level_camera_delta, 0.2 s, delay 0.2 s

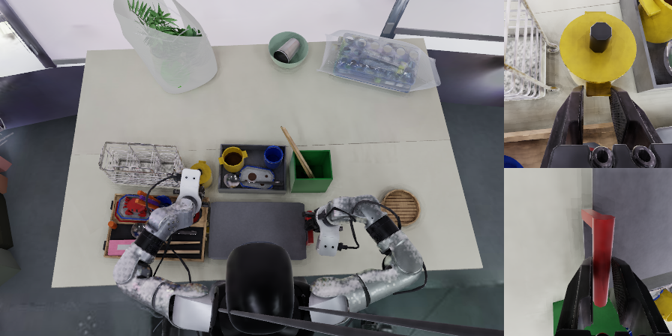R 160 1027 239, -34 94 1, -94 -34 2, 15. L -153 1056 360, 8 75 65, 99 0 -12, 22. Camera 1103, 0 93 37, 100 0 0

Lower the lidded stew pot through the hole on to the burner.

R500500500500500500485 L495456501499516501478
